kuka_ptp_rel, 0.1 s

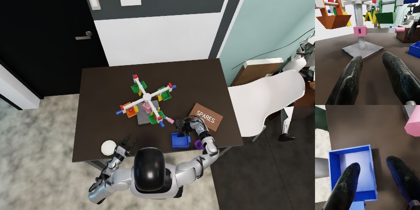R joints -44 -56 50 25 21 0 69, 286 -160 64, 0 55 -84, 100 -1 -1, 43. L joints 22 53 -24 -8 -32 -36 -8, 232 124 102, 83 -56 -1, -56 -83 0, 30. Camera -102 -7 1198, 45 -2 -89, -4 -100 1

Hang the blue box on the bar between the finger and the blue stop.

R: PTP_REL {A1 0.56, A2 1.28, A3 0.40, A4 0.59, A5 -0.63, A6 -0.48, A7 -1.30}
R: GRIP(29.7)
